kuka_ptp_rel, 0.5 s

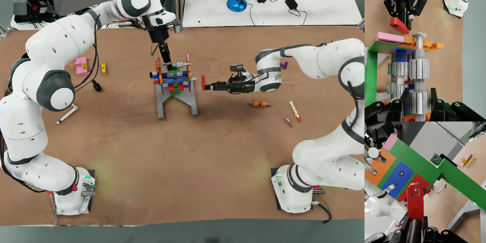R joints -27 31 46 -134 89 114 -106, 411 -119 207, -9 100 0, 62 6 -78, 23. L joints -22 31 -20 -71 -24 83 43, 432 52 350, -55 -29 -78, -80 -7 59, 31. Camera -177 3 1172, 39 0 -92, -1 -100 0

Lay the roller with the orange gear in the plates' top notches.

R: GRIP(0.3)
L: PTP_REL {A1 0.01, A2 0.12, A3 0.07, A4 -0.62, A5 0.05, A6 0.62, A7 0.37}
L: GRIP(0.5)
